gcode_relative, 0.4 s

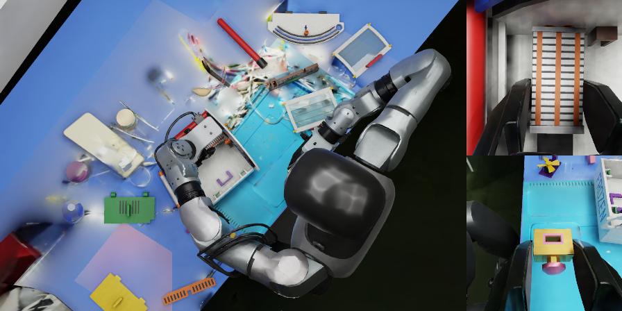R 98 -65 95, 13 84 -52, 99 -16 -1, 28. L 316 -14 33, -15 -49 -86, -95 30 -1, 38. Camera 130 154 1206, 10 -15 -98, -84 -55 0

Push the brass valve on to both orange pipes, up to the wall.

T1 G91 G1 X0.6 Y-0.3 Z1.7 A0.0 B0.0 C0.0 S0.0
T2 G91 G1 X0.0 Y0.0 Z0.0 A0.0 B0.0 C0.0 S0.0
